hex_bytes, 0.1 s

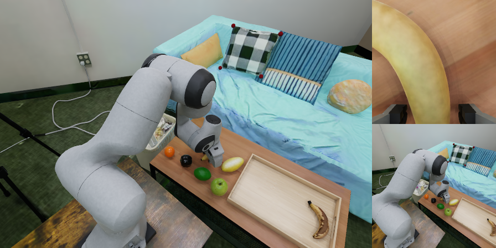R 131 885 619, 0 100 1, 42 0 -91, 52. Camera 901, 1 72 70, 100 -2 0

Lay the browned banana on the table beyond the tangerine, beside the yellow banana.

7F9801803800800800549
